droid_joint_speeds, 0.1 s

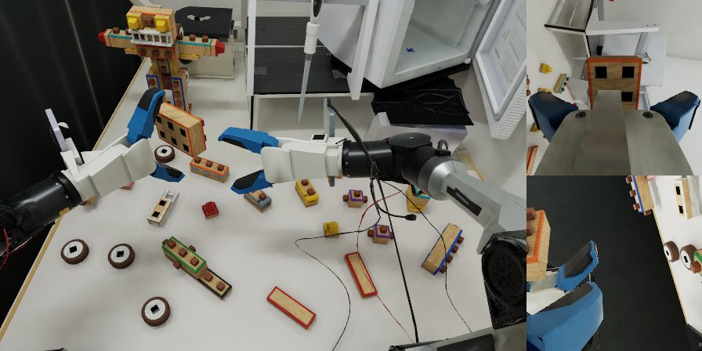R joints 4 82 -50 80 61 131, 301 5 245, 28 92 -28, -29 -19 -94, 87. L joints 4 66 -29 69 -50 -10, 346 104 270, 76 -65 -4, 11 7 99, 59. Camera -136 -16 705, 66 -5 -75, -3 -100 5

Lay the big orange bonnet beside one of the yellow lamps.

[0.01, -0.01, -0.01, -0.02, -0.02, 0.02, 0.38, -0.01, 0.03, 0.00, 0.06, 0.02, -0.14, 0.87]
